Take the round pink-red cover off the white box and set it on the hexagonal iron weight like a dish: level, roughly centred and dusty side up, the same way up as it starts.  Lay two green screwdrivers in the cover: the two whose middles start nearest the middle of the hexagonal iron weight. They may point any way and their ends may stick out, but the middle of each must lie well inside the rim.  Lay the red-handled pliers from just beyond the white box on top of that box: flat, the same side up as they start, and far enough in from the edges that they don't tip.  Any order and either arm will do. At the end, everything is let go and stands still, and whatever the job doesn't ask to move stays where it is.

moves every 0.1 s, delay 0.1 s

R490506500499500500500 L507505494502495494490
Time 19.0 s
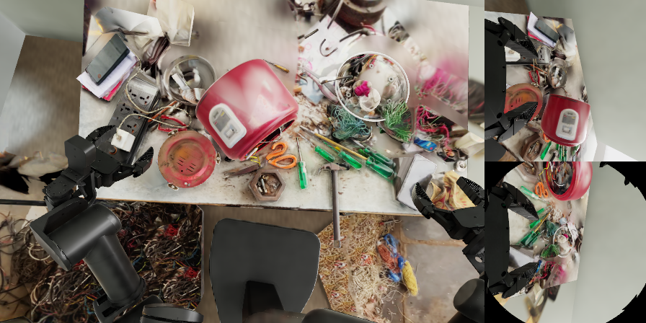C580 R620686275489557581599500513106e598676156 L428686303539558571587504450105e441678190

R481512499498500500500 L513510489503490487491
R474515499497500500488 L516512486503488485492
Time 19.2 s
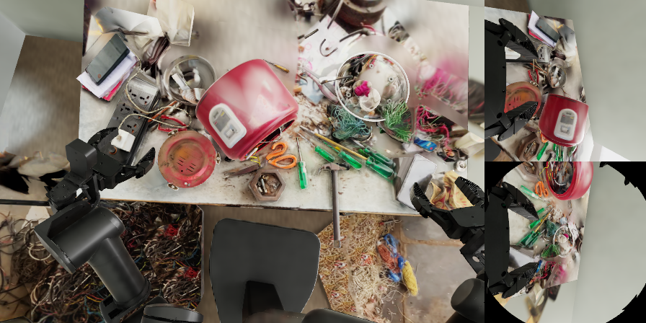C580 R617688275490558581599499513106e597676155 L431688301539553575590497456100e448680188

R474516499497500500488 L514511486503487485500e540504477
R472515499497499501490 L515512485504487485490e516492456
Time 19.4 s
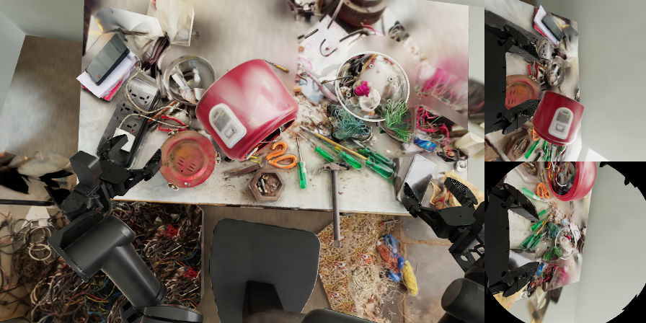C580 R612691275491560580599499512099e595677154 L434690299537546581593487465096e455681183

R473515498497500501495e497497492 L514514483503488486491
R474515499498500500492e498497492 L513517479501488486492
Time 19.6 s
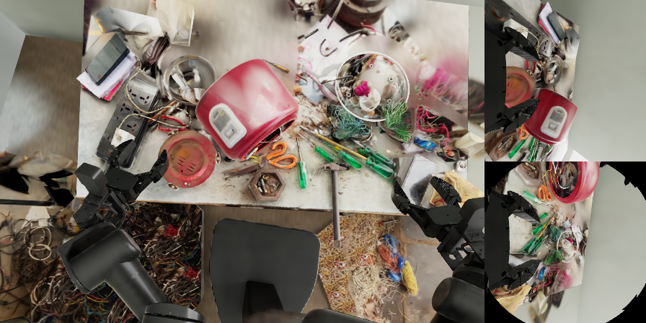C580 R607694275491561578599500512094e594676153 L438692297534539586594478473090e457678173

R476516498497499500493 L514517480501488486500e489468443
R474516498497499500494 L515520480501489486490
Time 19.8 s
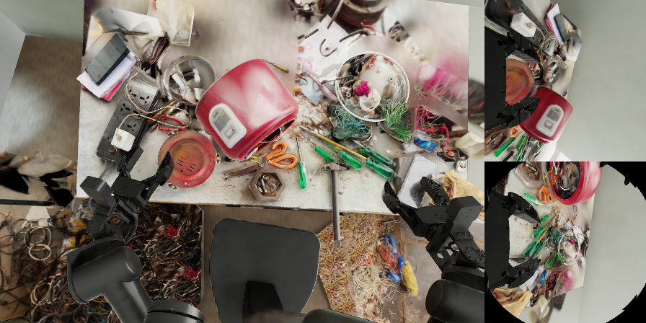C580 R602698274491563577599499512089e593676152 L441694293528532591593466483086e455671159

R474515499497500500500 L516521480501489485490
R472515499497500501492 L517519481501489485492e496472467
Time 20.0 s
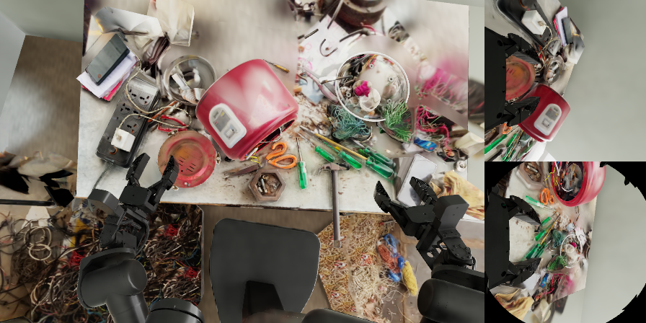C580 R598700274492564576599499511087e591676152 L443696291525528593590459488080e455666153

R473515499497500501492 L518520481501489485500e496474473
R474516499497500501494e499499498 L519519482502489485490
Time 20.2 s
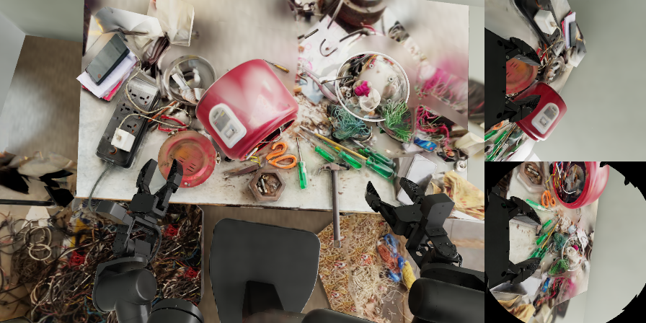C580 R593703274492566575599499511082e590676152 L446698288519523595586450495078e455661148

R474517498e500499498 L519519483502489484491
R477517497497499499492 L518518484502489484493e501488489
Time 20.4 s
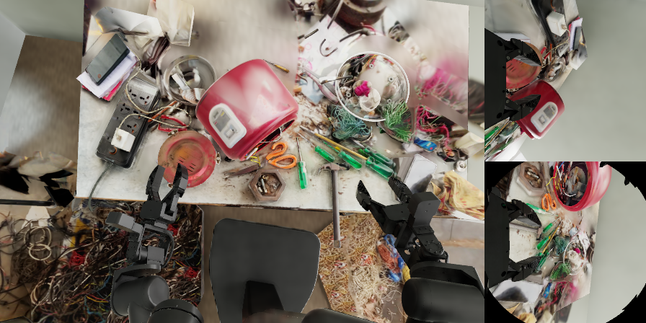C580 R588705274492566574599500511080e589676151 L449701285513519597580440501071e456658145

R474518497496499500492 L518518483502489485500e499490492
R474516499497500500494 L520518483502489485489
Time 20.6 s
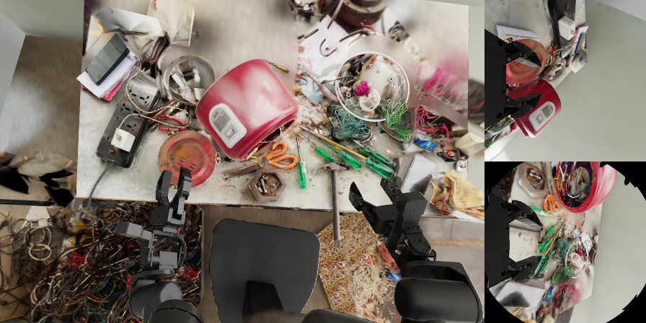C580 R584709273492568573599499511075e588676151 L451704282506515599573432506069e457657143

R474516499497500500500 L520517484502489484490
R473515499497500501491 L518516484502488484492e503501500
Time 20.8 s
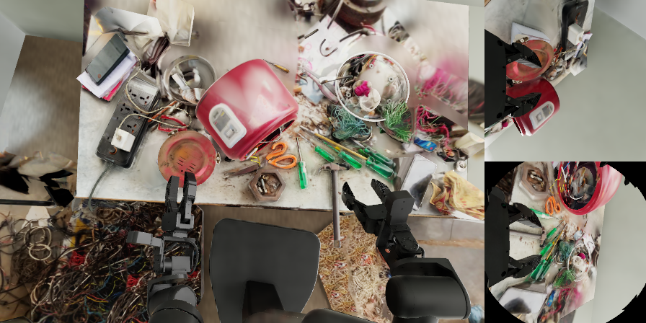C580 R579712273493570571599499510073e586677152 L455707279500512599564424510062e458656142

R474515500497500501492e497502505 L518517484502488485500e501503502
R474516500497500500494e500502505 L520517485502489485490
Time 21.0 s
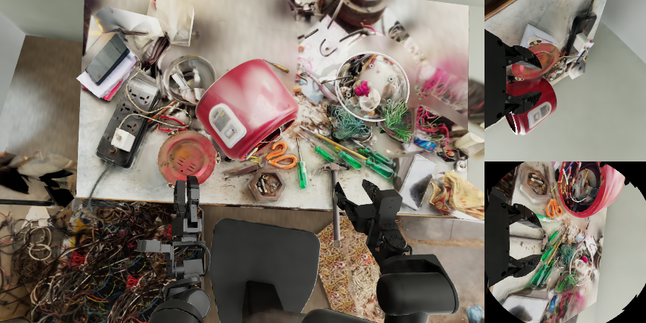C580 R573715273493571570600500510067e585677153 L457710275491511599554417515059e460657142

R478516499 L520515488503489484491
R474515499497499501491 L516515489504489484493e505512510
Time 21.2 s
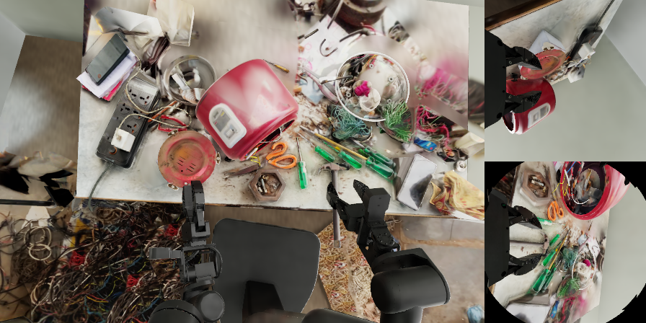C580 R569718273494572569600499510066e584677153 L460713273483510598543411517053e461658144

R474516498496500501492 L515515491504489485500e502514513
R475515500497500500494 L513516493503489486494
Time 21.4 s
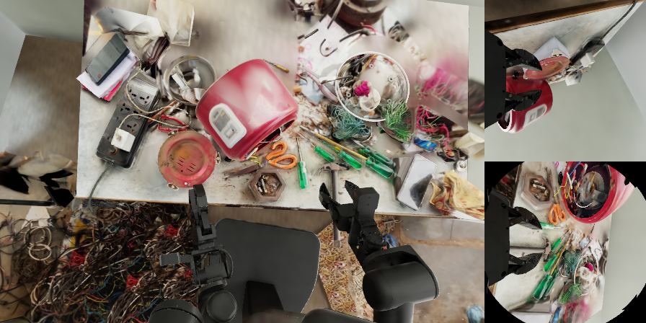C580 R565721273494574567600500509060e582678154 L462716270475510596532407518051e463661146

R474515499e498502506 L512515495504489485494
R477514500498500500491e501503507 L509514496504490486490e503514515
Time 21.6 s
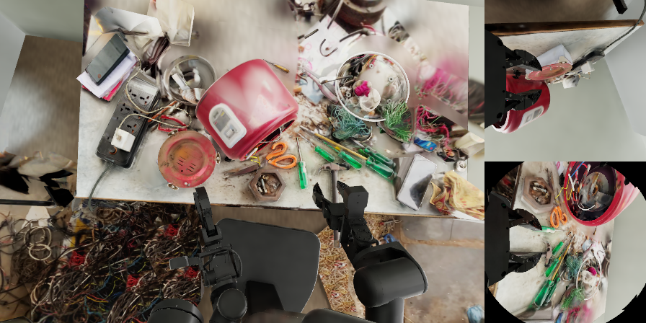C580 R558725273494575566600500509057e580678156 L464720268466511594517403517046e465664149

R483513499498500499492 L508512498503492489493e500512514
R484509500498500500494 L506509499502494491495
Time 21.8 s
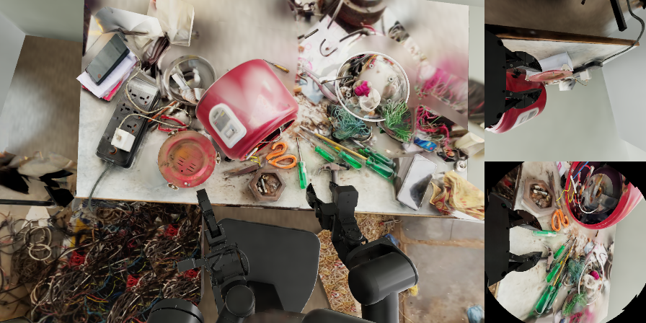C580 R556727273494576565600500509052e580679156 L465722267463511592510402516042e465666151

R490505500 L504504500501497495500
R493504501e508502506 L503504500501497496494e495506508
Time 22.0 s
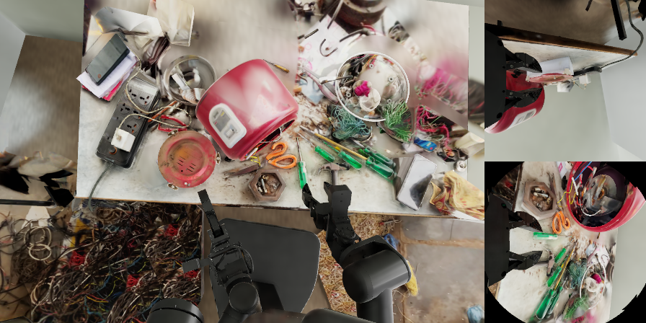C580 R553728273494577564600500509051e579679157 L465723267461512591506401516040e465667152

R493506500e512502506 L502505500502496495494e493508511
R494506500 L504503502502497496500
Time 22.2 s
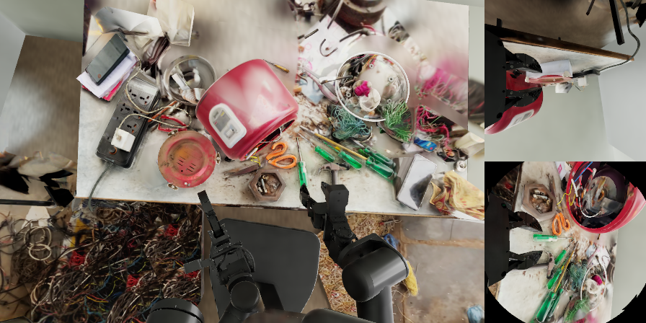C580 R552729273494577564600500509051e581679158 L465725267458513590501401515037e465668154

R494504500499500500500 L502503501501498497500
R494503500 L501504499501498497500e493505508
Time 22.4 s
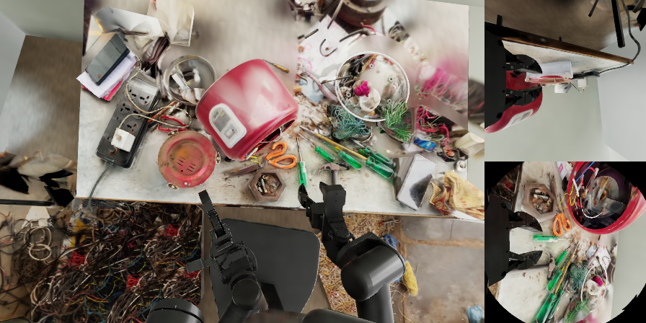C580 R551730272494577564600500509051e581679158 L466725267457513589499401514035e465669155

R495503500e510502507 L500503500501498497500e490506510
R495504500499500499500e514503508 L503501503501499497500
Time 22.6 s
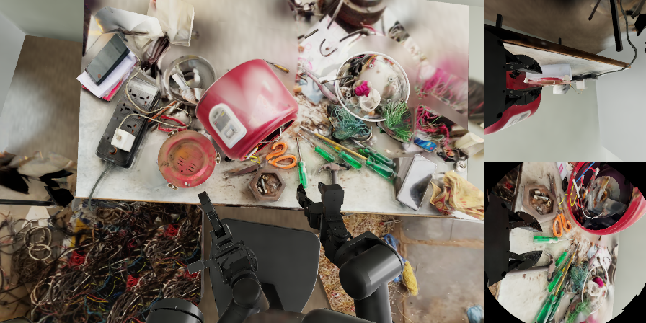C580 R549730272494577563600501508051e582680159 L466727266456514588497401514035e464670156

R499504501 L502500502501498497500
R496502501 L501501500501498498500e494505509
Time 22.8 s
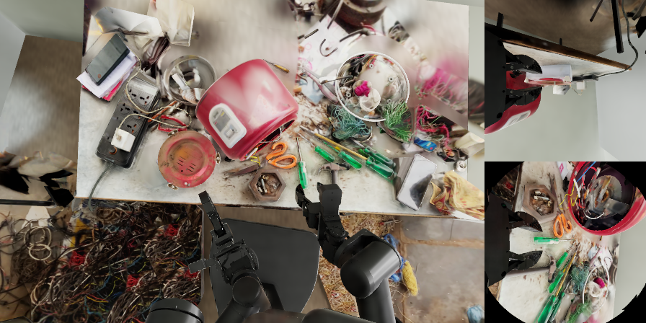C580 R549731273495578563600500508051e584680160 L466727266455515588494401514035e463671157

R498502500 Le491505509
Re506501503 L502498504
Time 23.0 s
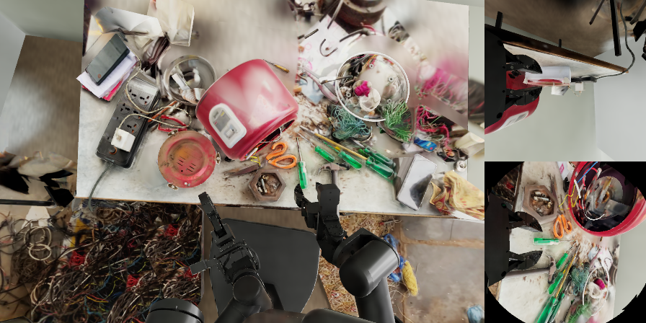C580 R548731272495578563600500509051e584680161 L466727266454515588494401513035e462671158

Re506501503 L502498502
hold
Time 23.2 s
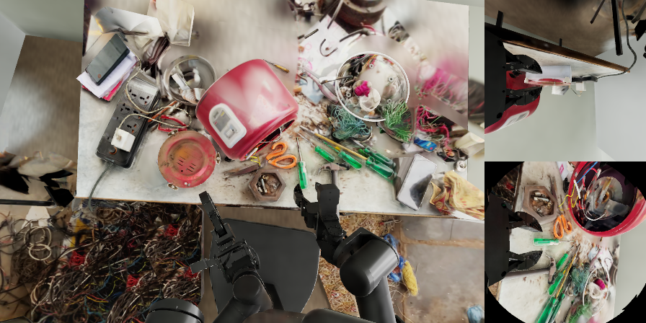C580 R549731273495578563600500509051e585680161 L466727266454515588494401513035e462671159

hold
hold
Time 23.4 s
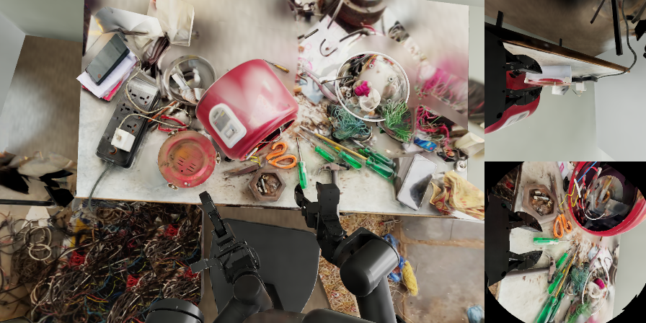C580 R549731273495578563600499509051e585680161 L466727266454515588493401513035e462671159

hold
hold
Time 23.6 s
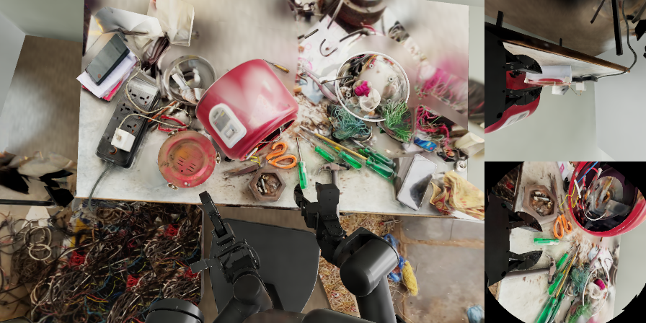C580 R548731273495578563600500509051e585680161 L466727266454514588493401513035e462671159

hold
hold
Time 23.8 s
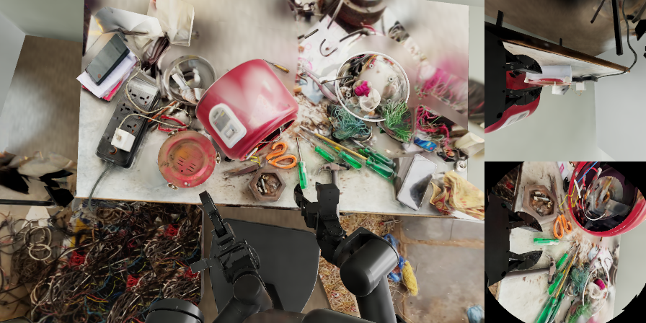C580 R549731273495578563600500509051e585680161 L466727266454514588493401513035e462671159

hold
R499509508505499501491 L494501510500500500491
R497519516510499501491 L488502520500500500491
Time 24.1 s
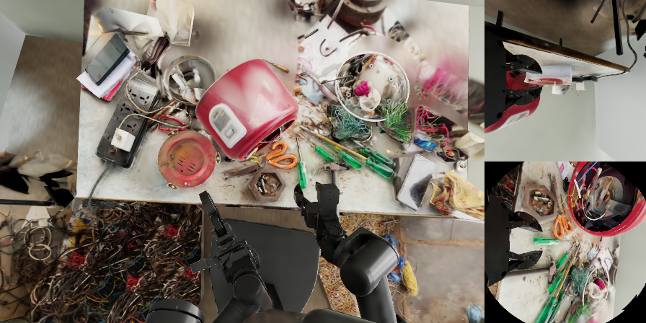C580 R548731275494575566600501509049e587680161 L466727268454515588493401513033e461672160

R498526514505499500493 L485502524500500500493
R496526513e509504519 L487503523e483510524
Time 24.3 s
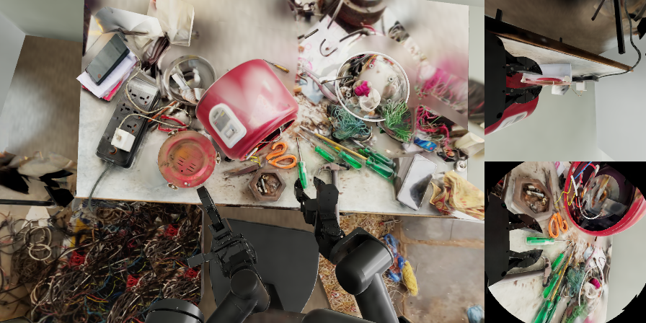C580 R548737277493572569600500510043e590680162 L463727273454515588493401513027e458674163

R499516516e509504521 L490504518e483509523
R501511513 L495500516
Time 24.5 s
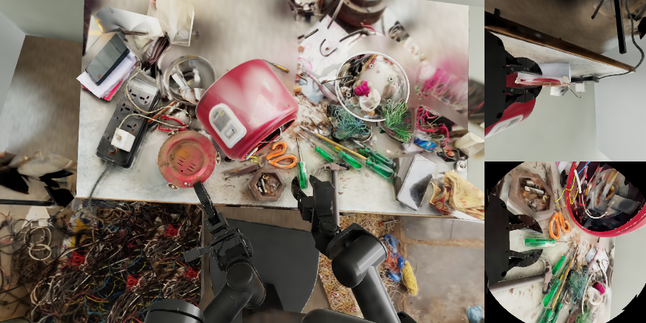C580 R548741281493572569600501509042e591681165 L460728277454515588493401513026e456675167

R499505506500500499460 L498501507501500500473
R499502502500500500460 L499502501500500500473
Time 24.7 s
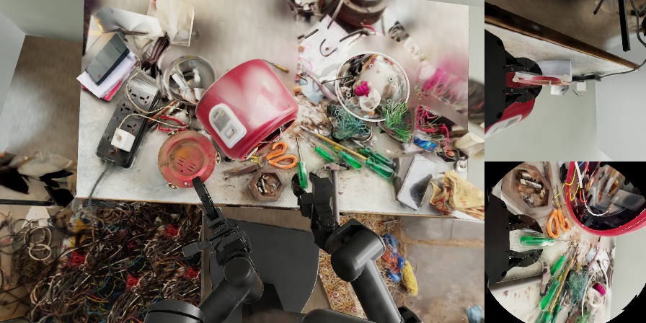C580 R548742282494572569600500509031e592681167 L460728279454514588493401512017e455676169

R499500500500500500469 L499502499499500500483
R500500500500500500477
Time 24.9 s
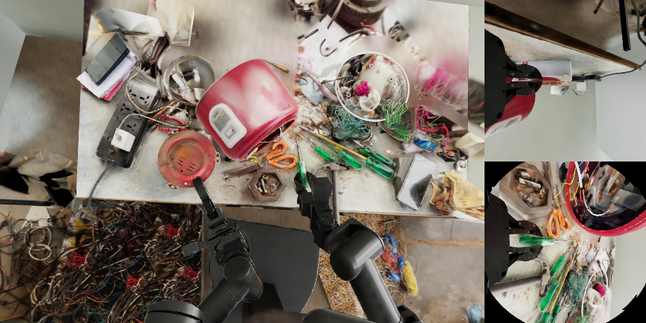C580 R547742283494572569600500509023e592681168 L460728278454514588493401513003e455676169

R500500500500500500477
R500500500500500500477
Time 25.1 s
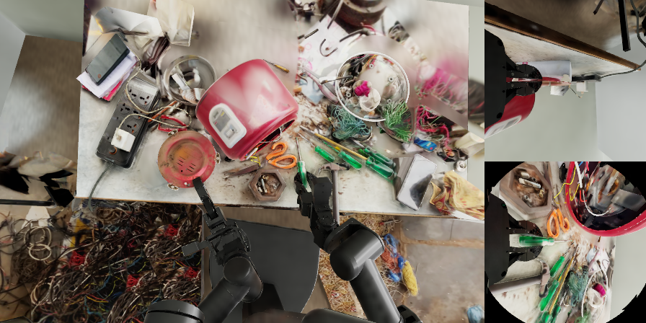C580 R547742283494572569600500509023e592681168 L460728278454514588493401513003e454676169

R500493500 L500496500
R500486500 L500492500
R500480502e509500505 L500491500
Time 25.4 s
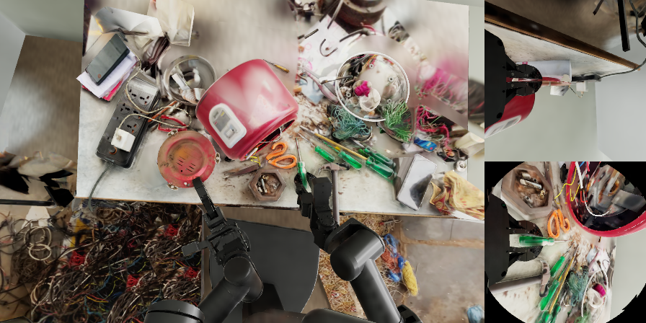C580 R547740282494572569600499510023e592681168 L460727279454515588493401513003e454676169

R500480502e510500506 L500492499e491500505
R501478503 L500494499e491500506
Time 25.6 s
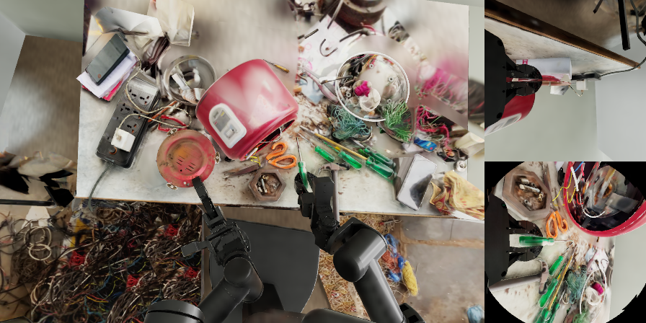C580 R547736282494573569600500509023e594681169 L459726278454515587493401514003e452676170

R499477502 L502494502
R501478503 L502496502
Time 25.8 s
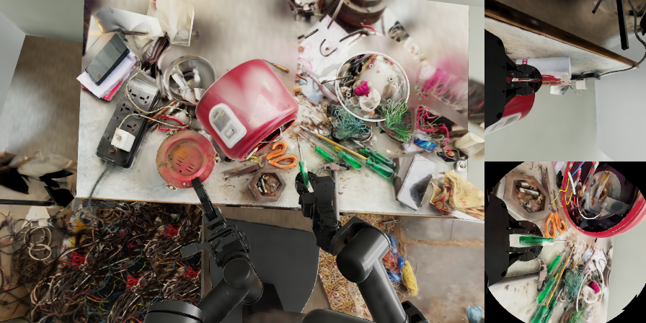C580 R547733282494573569600500510023e594681169 L459725278454515588493401514003e451676170

R500481503 L500497501
R501485503e508500507 L500497501
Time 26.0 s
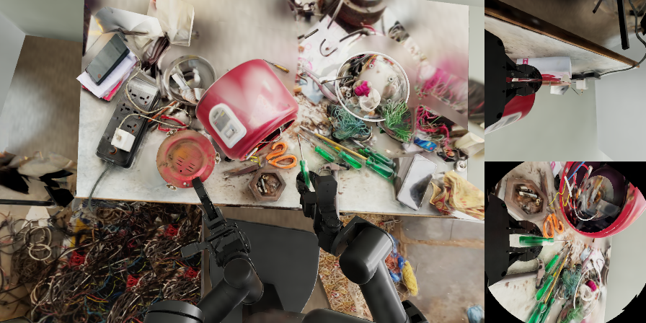C580 R547730282494572569600500510023e594681170 L460725278454515588493401513003e451676170

R500488502e510500508 L500497501
R502490503 L500498501
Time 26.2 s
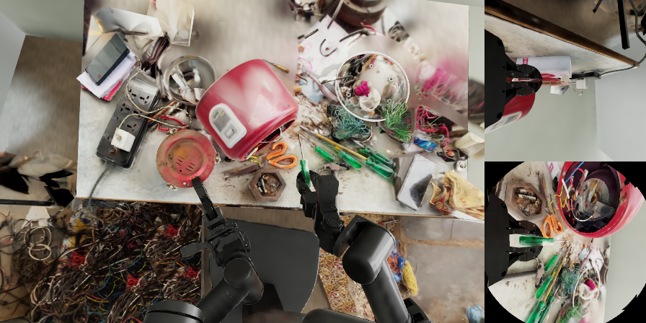C580 R548728282494572569600500509023e595681171 L460724278454515588493401513003e451676170

R499491501 L500498501
R500492501 L500498501
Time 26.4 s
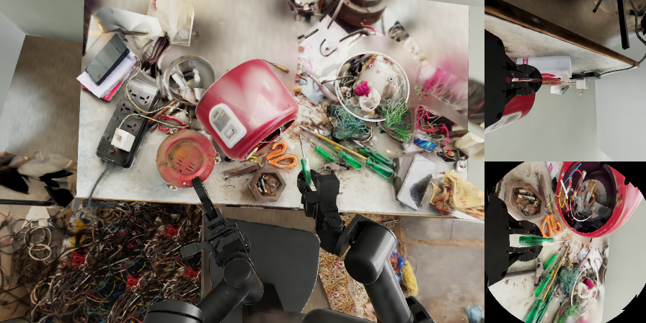C580 R547726282494572569600500510023e595681171 L460724278454515588493401513003e451676170

R500492502 L500497501
R500492502e508499506 L500498500
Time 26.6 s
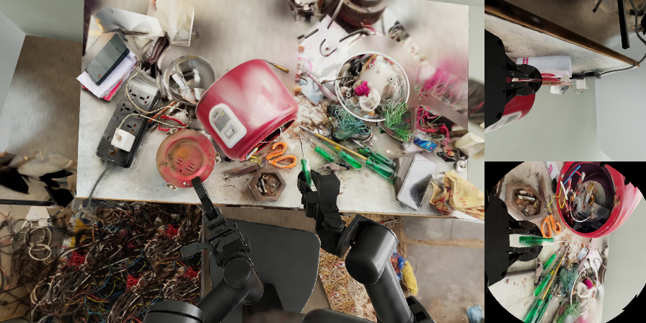C580 R547725282494572569600500510023e596681172 L460724278454515588493401513003e451675170

R501492502e510499507
R501495503
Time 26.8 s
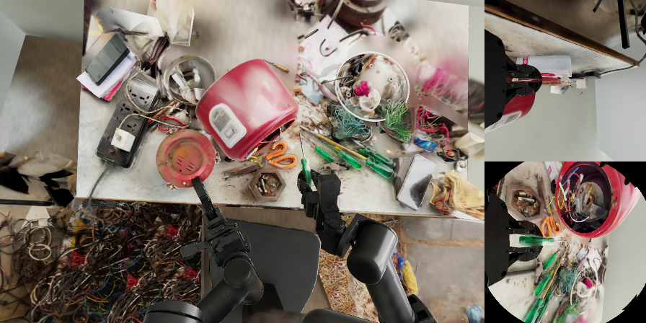C580 R548724282494572569600500509023e597681173 L460724278454515588493401513003e451675170

R499497501
R499498500
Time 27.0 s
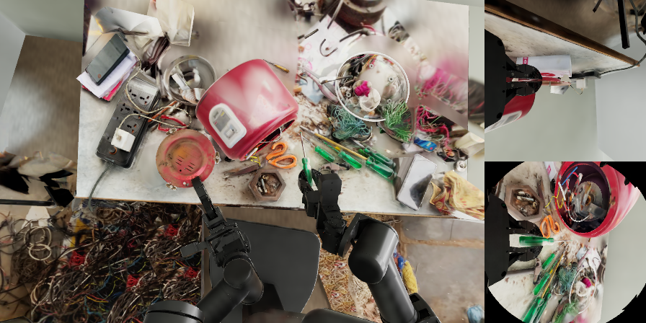C580 R547724282494572569600500509023e598681173 L460724278454515588493401513003e451675170

R500498501
R500498501
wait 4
R500498500500499500490 L506500486500505500498
R500498500500497500490 L512500473500510500498
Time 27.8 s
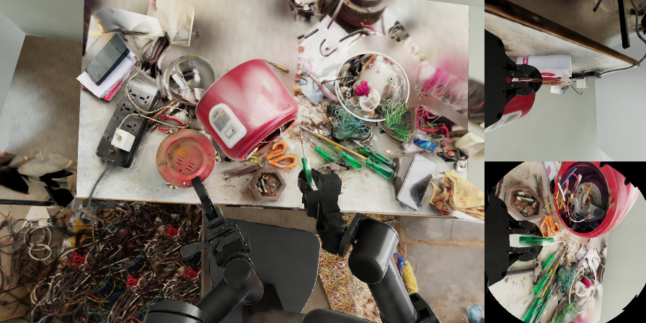C580 R547723282493572569600500510023e598681173 L461722277457513589494401512003e449674168

R501498501500497500490 L514504464499512500498
R501498501 L509502476499508500498
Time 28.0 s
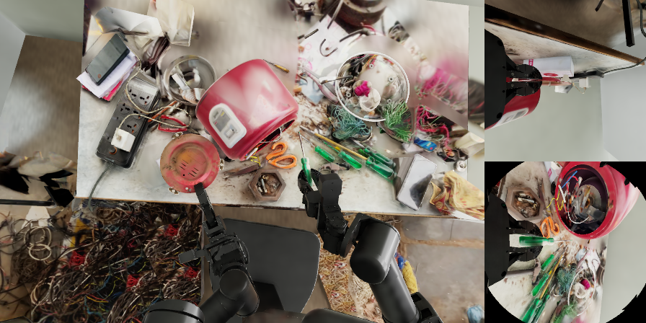C580 R547723282491572569599500512023e599681174 L464723269466514593495401513003e444670163

R500498500500498500490e510498506 L508503476499508500498
R500498500500497500490e512497507 L513500472500511499498
